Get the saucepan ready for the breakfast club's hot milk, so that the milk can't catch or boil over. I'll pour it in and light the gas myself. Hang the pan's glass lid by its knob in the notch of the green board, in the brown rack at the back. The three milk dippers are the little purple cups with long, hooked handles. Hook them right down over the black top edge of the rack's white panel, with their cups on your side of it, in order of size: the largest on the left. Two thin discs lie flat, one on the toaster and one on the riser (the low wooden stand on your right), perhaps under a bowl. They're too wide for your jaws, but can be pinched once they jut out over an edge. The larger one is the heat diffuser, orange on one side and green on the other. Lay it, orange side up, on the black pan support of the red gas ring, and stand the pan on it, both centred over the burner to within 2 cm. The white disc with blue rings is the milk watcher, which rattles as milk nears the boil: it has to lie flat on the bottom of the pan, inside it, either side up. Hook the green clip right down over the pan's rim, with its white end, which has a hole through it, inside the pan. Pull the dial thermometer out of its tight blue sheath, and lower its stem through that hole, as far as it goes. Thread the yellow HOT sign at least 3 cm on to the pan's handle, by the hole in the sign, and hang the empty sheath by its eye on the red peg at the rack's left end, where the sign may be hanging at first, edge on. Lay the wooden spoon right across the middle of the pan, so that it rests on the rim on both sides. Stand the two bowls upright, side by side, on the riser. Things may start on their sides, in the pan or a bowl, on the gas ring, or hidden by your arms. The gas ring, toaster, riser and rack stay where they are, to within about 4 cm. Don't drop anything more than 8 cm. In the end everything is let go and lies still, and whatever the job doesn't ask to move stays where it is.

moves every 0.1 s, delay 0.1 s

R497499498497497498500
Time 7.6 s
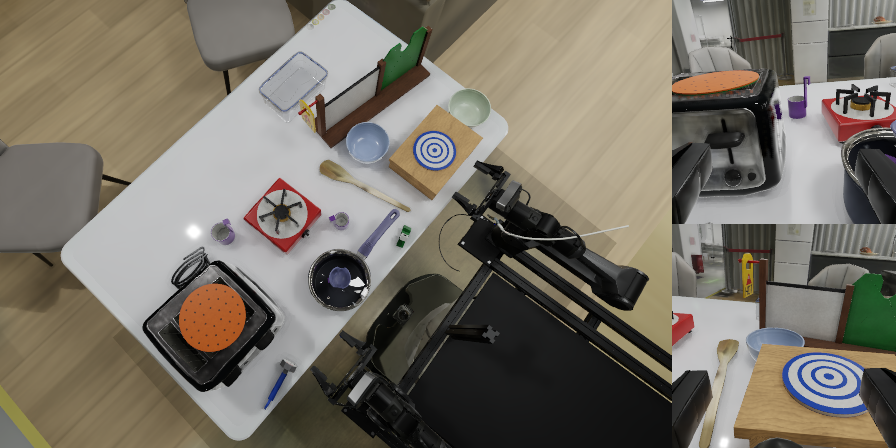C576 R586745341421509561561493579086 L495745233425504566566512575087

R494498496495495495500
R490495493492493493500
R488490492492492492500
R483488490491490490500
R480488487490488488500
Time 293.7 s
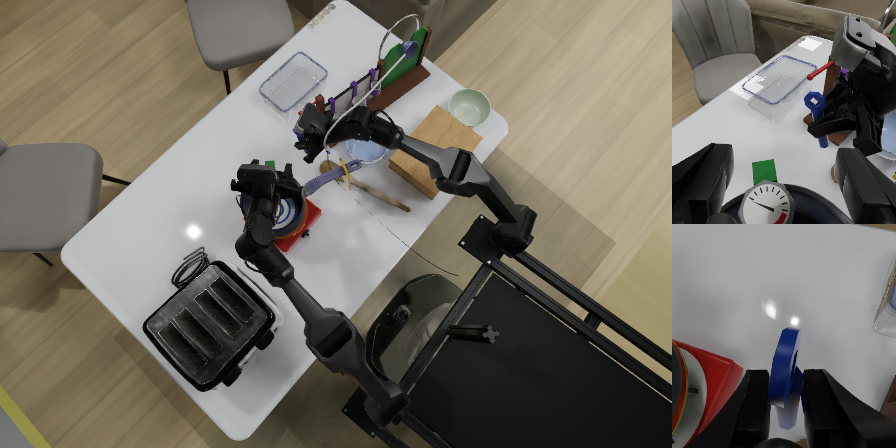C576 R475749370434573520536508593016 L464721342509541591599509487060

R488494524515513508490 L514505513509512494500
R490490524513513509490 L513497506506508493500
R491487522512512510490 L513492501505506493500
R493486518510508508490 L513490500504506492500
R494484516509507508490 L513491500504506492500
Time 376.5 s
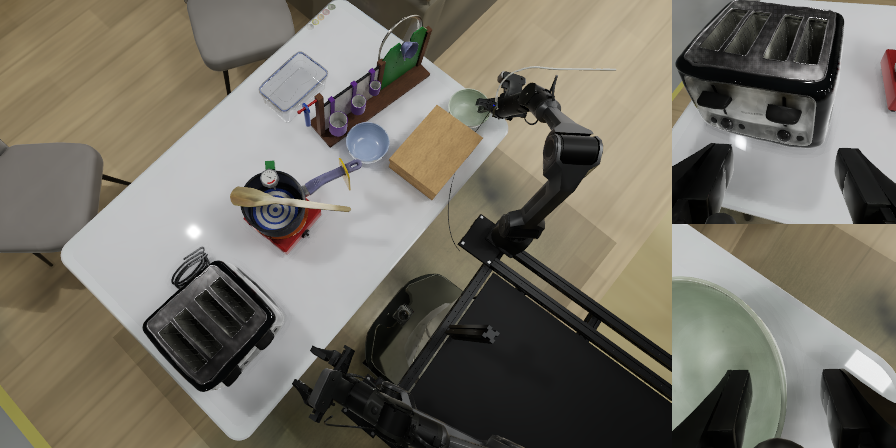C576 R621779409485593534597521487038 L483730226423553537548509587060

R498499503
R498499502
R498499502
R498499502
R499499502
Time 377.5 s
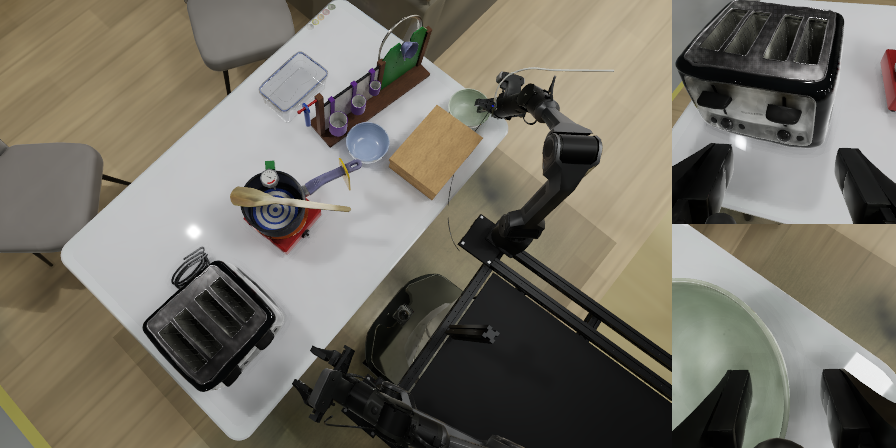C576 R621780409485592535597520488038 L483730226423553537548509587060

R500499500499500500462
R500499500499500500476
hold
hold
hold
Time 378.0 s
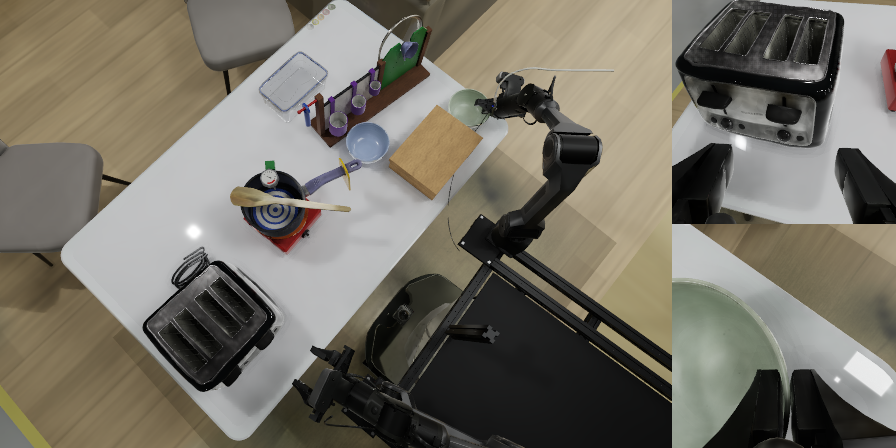C576 R621780409485592535597520488003 L483730226423553537548509587060

hold
R500491501501500500498
R500482501
R502473502502501500498
R503466503503502500498
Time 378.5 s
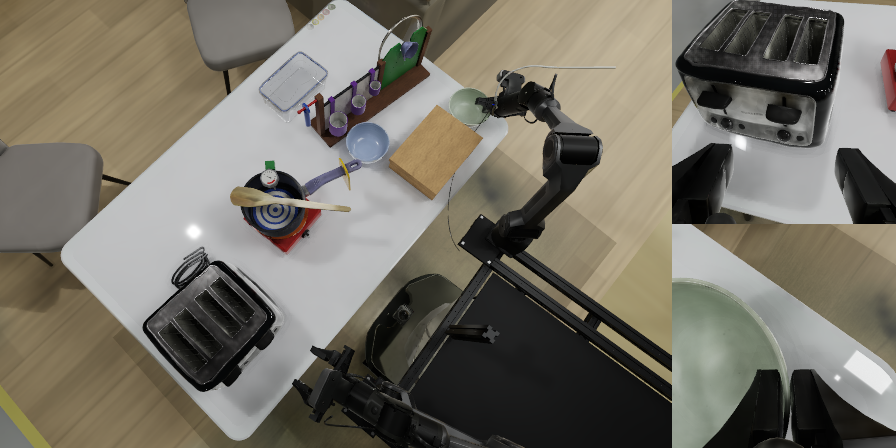C576 R620776410485593535597520488003 L483730226423553537548509587060

R510459504503507500498
R516455504503511501498
R516447499503513501498
R512441493502513501498
R496444482501506501498
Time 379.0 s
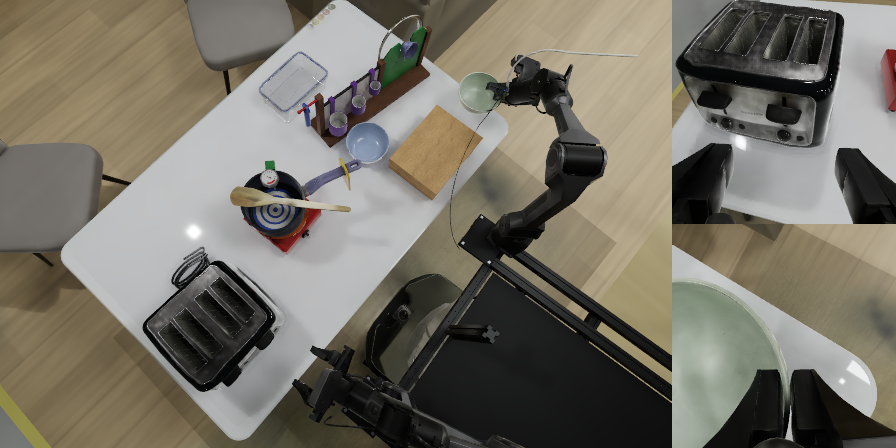C576 R624759410488592538595522478003 L483730226423553537548509587060

R484449474500499501498
R473466471500490500498
R467478472500485500498
R473489479500486500498
R474498481499486500498
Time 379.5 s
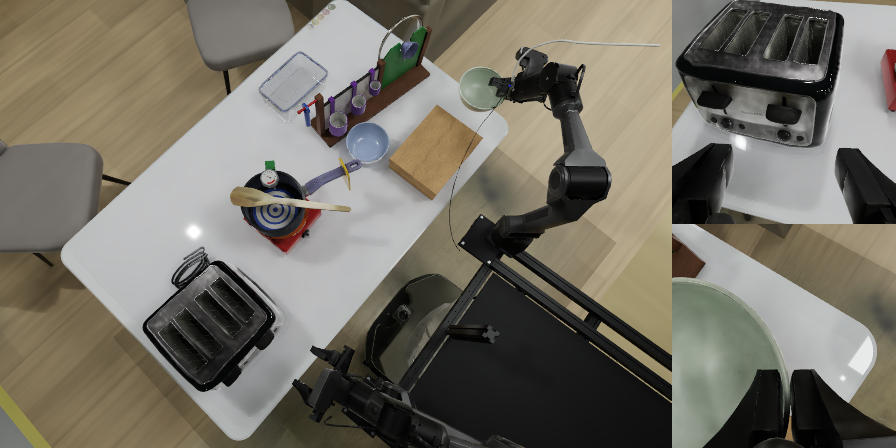C576 R615743400485592537597521487003 L483730226423553537548509587060

R475503483499486501498
R476505484499486501498
R482504488499489501498
R485504490500491501498
R487505491500492501498
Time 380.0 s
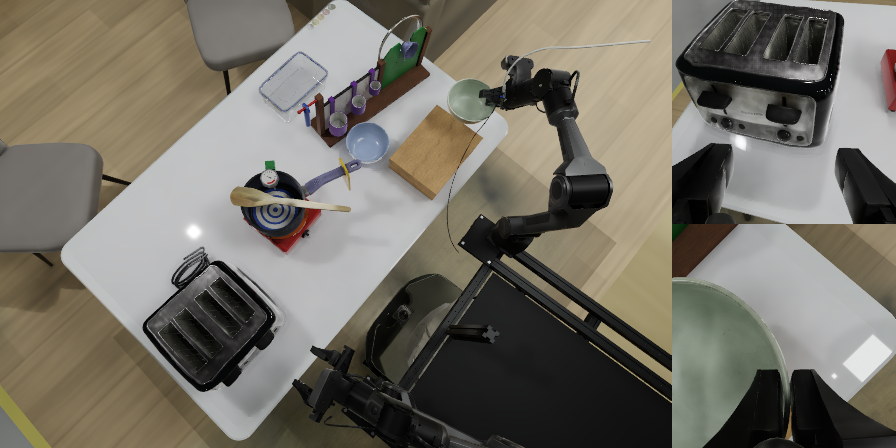C576 R608744395480592533598520502003 L483730226423553537548509587060

R488505491500492501498
R489505493500493501498
R490504493500494501498
R490505493500494501498
R490505493500494501498
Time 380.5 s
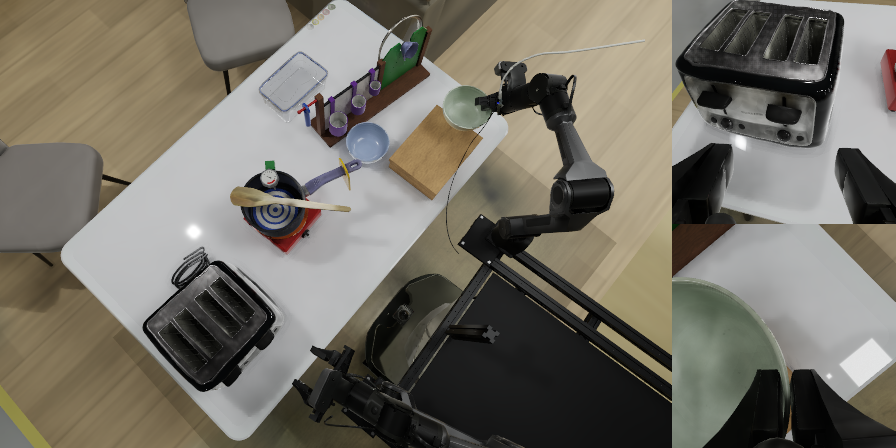C576 R605744391478592532598519511003 L483730226423553537548509587060

R491505495499495501498
R493504497499497501498
R495503499
R496503499
R496503500
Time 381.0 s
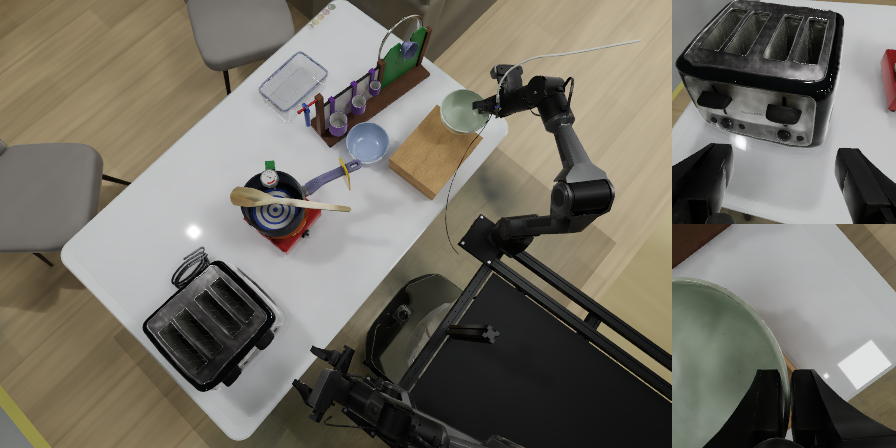C576 R604745390478593531597519514003 L483730226423553537548509587060

R497503500
R497503500
R498503500
R499503500
R499502501
hold
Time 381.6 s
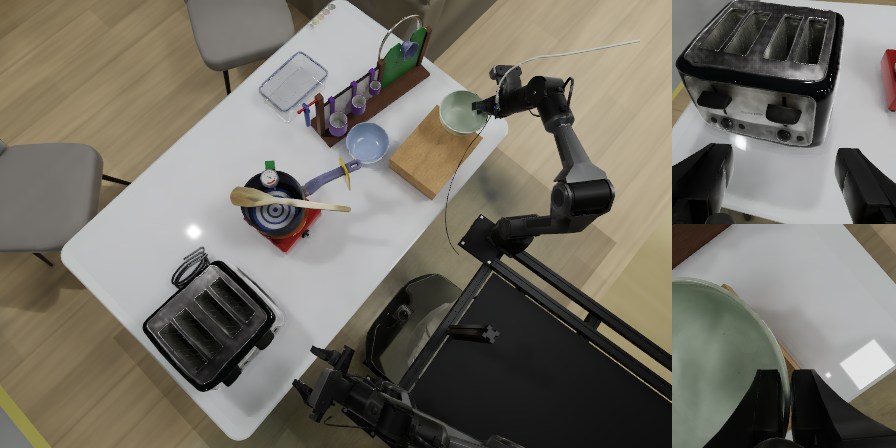C576 R603745390476592530597520515003 L483730226423553537548509587060

hold
hold
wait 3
R499509500501499500498
R498517499
R498519498
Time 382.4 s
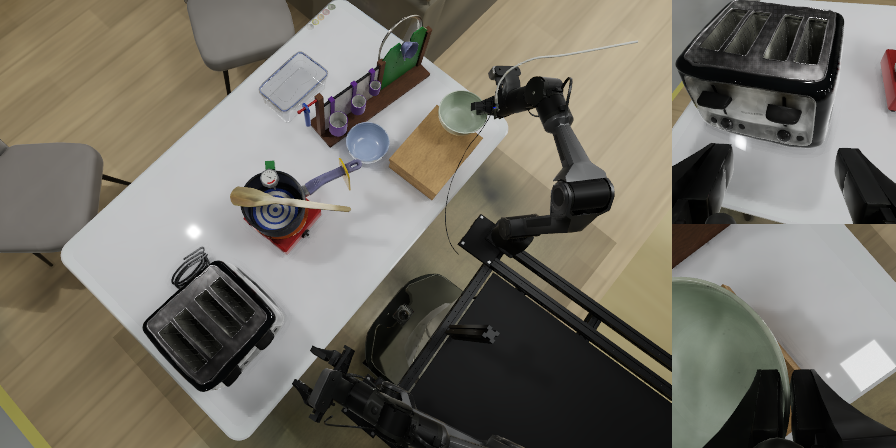C576 R603748390476592530597520515003 L483730226423553537548509587060

R498517499
R499514499500499500498
R499512500
R499510499
R499507500
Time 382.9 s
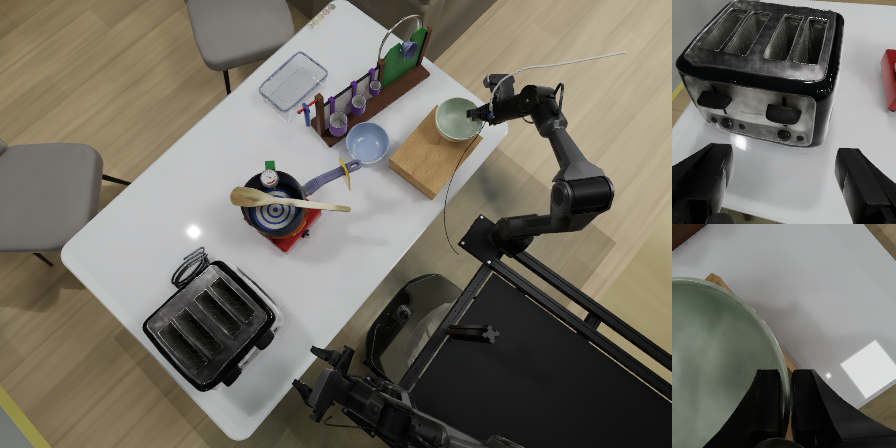C576 R602754389476592530597520516003 L483730226423553537548509587060

R500507500
R500508500
R500509500
R500508500
R500504500
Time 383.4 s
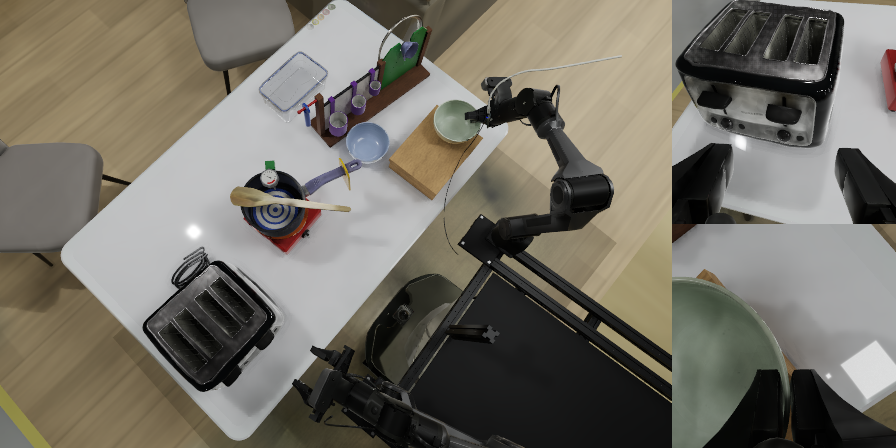C576 R602757389476592530597520516003 L483730226423553537548509587060

hold
hold
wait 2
R500501499500499500536
R500501499500499500536
R500501499500499500526
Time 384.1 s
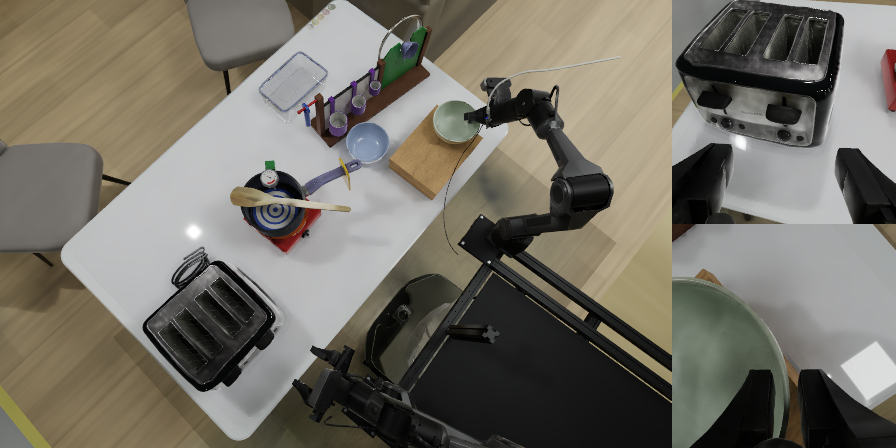C576 R601757389475592530596520517032 L483730226423553537548509587060

R501501500500500500506
hold
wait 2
R504491496
R508483492499500499500
R509474489
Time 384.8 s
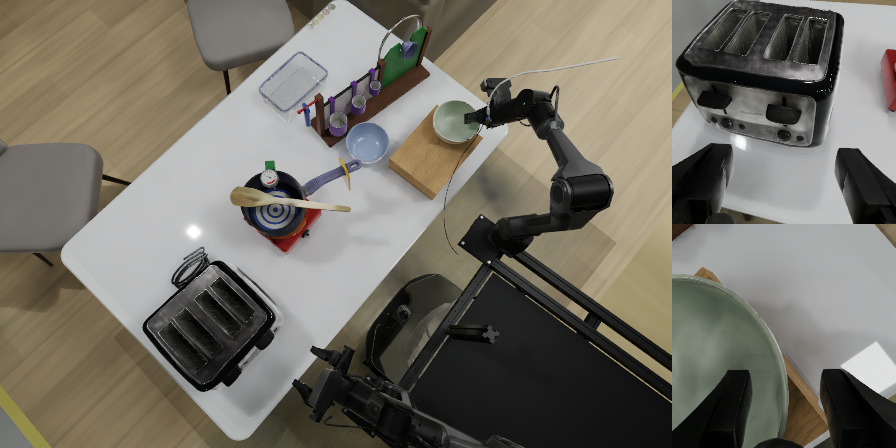C576 R602756389475592529596521516038 L483730226423553537548509587060

R509468488
R496465492501495500500
R482465495503491502500
R469469500505487502500
R461474502507484502500
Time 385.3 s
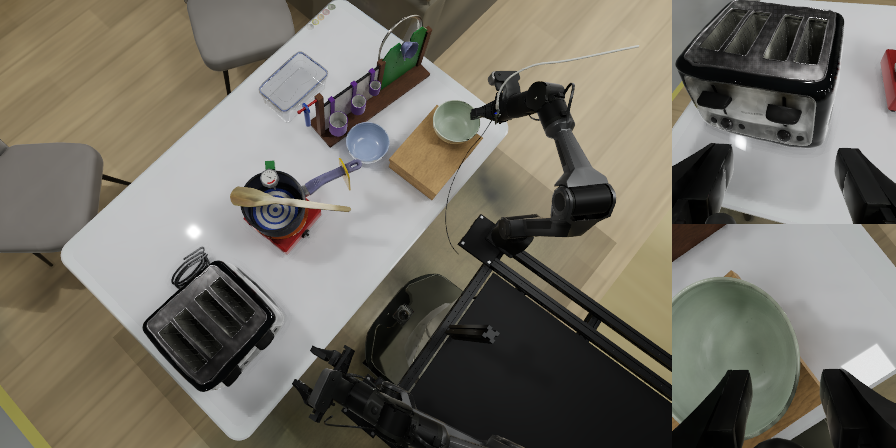C576 R600744387472591530595521524038 L483730226423553537548509587060

R461479502507484502500
R460483504507484501500
R458486506507484501500
R460487508508485500500
R459488509509485500500
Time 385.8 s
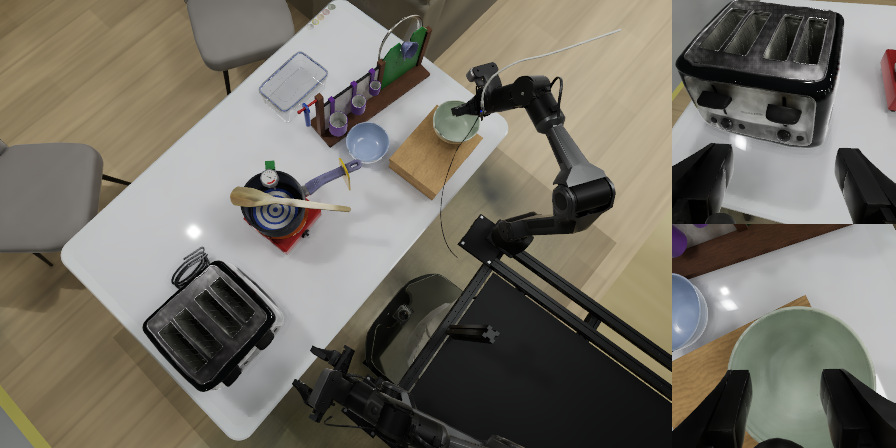C576 R585739388465588530587520545038 L483730226423553537548509587060

R457488509510485500500
R457488509510485500500
R457491509510486499500
R456494508510487499500
R455496508510488499500
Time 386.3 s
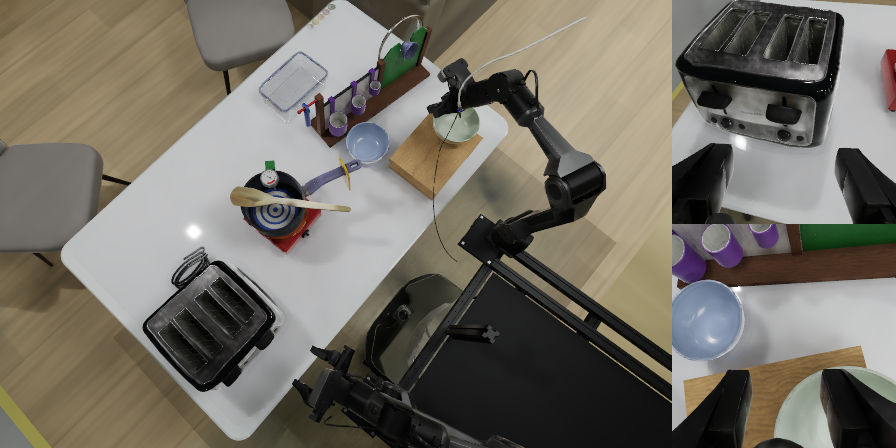C576 R566738391458586529575514565038 L483730226423553537548509587060

R468495507509491500500
R471502505506494500500
R470508504503496499500
R465513504501496499500
R473508503
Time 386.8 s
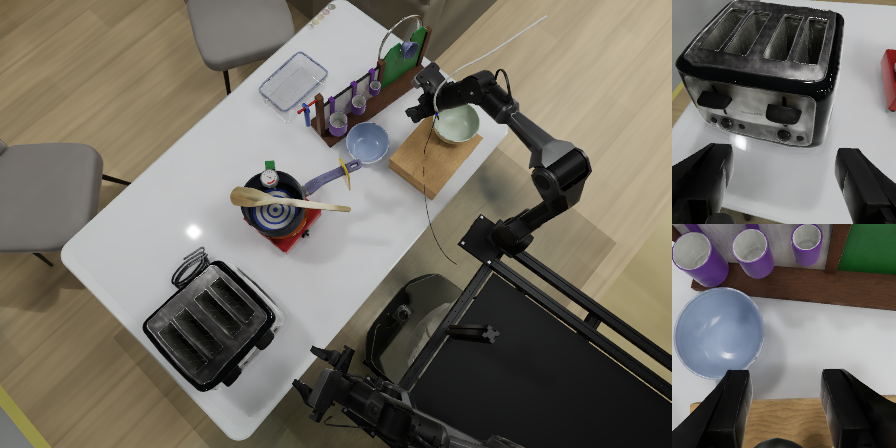C576 R552745392458587526567511573038 L483730226423553537548509587060

R479512501499502500500
R484515501497505500500
R484518500495506500500
R486515500495506500500
R490510501496506500500
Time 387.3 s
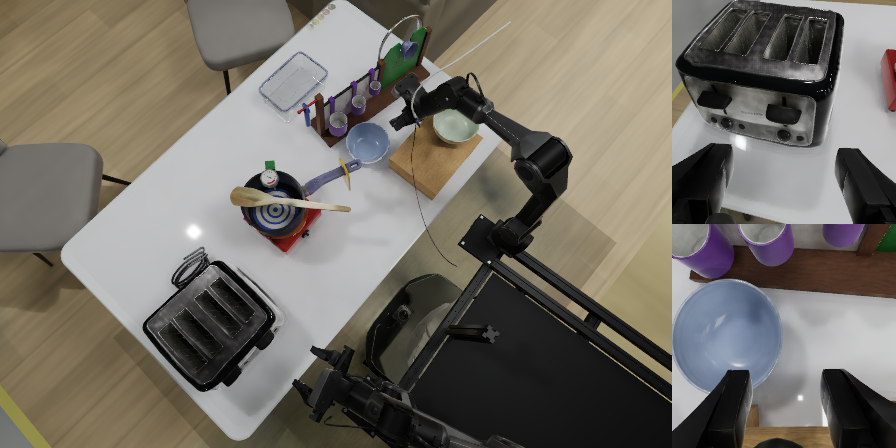C576 R545757390462591518570516570038 L483730226423553537548509587060

R493505501498506501500
R495501501499505501500
R496499501499504501500
R498498500499504501500
R498497500500503501500
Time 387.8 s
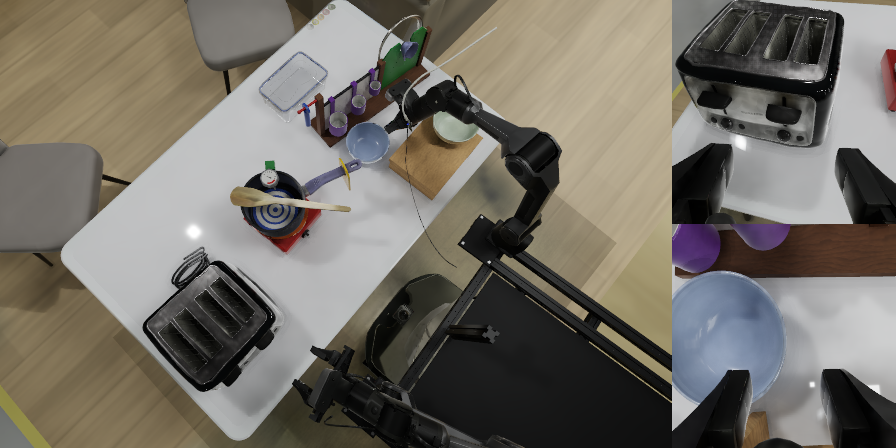C576 R544763390464592514575519564038 L483730226423553537548509587060

R497496499500503501500
R497496499500503501500
R497497499500503501500
R498493499
R499491500
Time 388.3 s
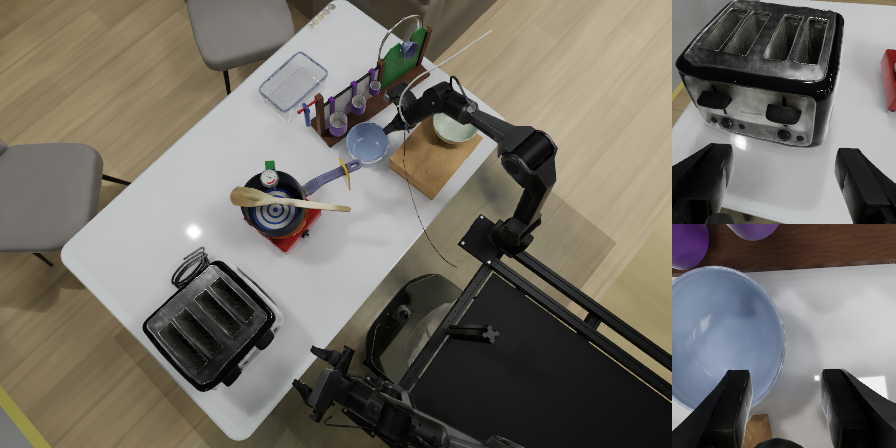C576 R544766389466593513577520561038 L483730226423553537548509587060

R499489499
R499489499
R499489499
R499489500
R499490500
R500491500
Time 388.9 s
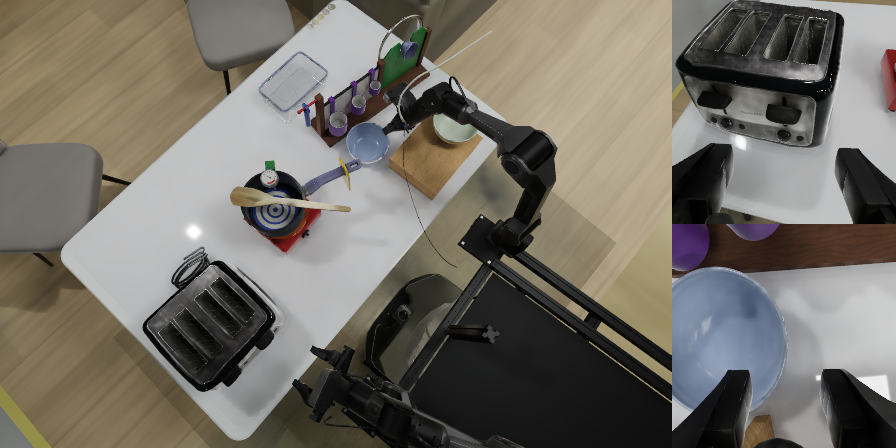C576 R543765389465593513577521560038 L483730226423553537548509587060

R500494501
R501497501
hold
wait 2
R496508502
R493517504
